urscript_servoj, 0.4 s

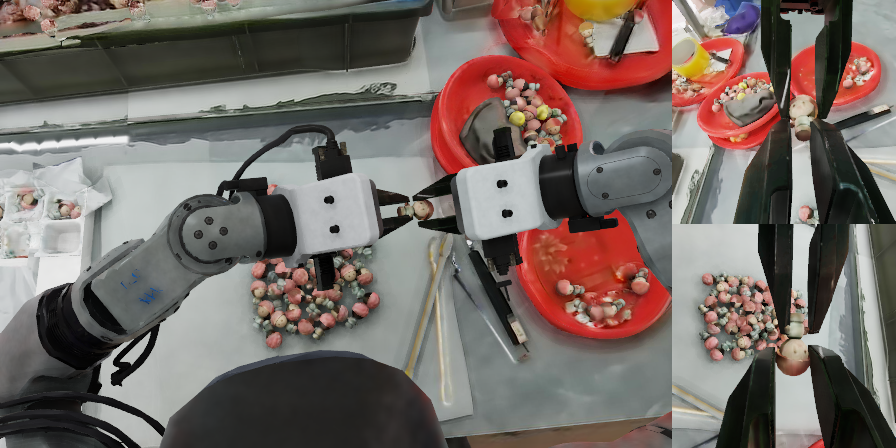R joints -33 -73 -7 -28 36 29 74, 243 -110 203, 19 75 -63, 96 1 29, 16. L joints -73 41 -36 -27 -52 51 -29, 244 -84 208, 9 -92 -39, -97 2 -26, 9. Camera 98 -4 675, 29 -5 -95, -17 -99 0
servoj([-0.5712, -1.2679, -0.1281, -0.4953, 0.6235, 0.5019, 1.2832]) # right
rq_move(204) # right
servoj([-1.2779, 0.7143, -0.6222, -0.4743, -0.9005, 0.8890, -0.5064]) # left
rq_move(226) # left

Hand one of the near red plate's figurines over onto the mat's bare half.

servoj([-0.5811, -1.2763, -0.1210, -0.4978, 0.6268, 0.5035, 1.2774]) # right
rq_move(162) # right
servoj([-1.2724, 0.7129, -0.6255, -0.4752, -0.9025, 0.8924, -0.5112]) # left
rq_move(255) # left
